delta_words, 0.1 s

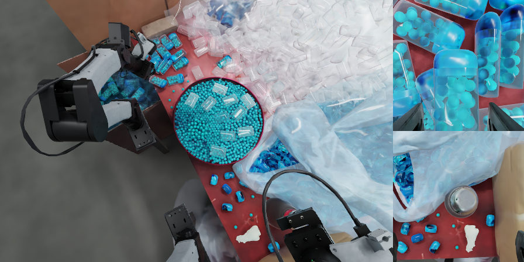R 231 416 -113, 43 88 20, 45 -1 -89, 98. L -200 683 436, 24 89 39, 85 0 -53, 55. Camera 723, 0 97 25, 100 0 0

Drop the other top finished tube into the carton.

R right 0 L down 3 near 1 tipnear 1 open 1
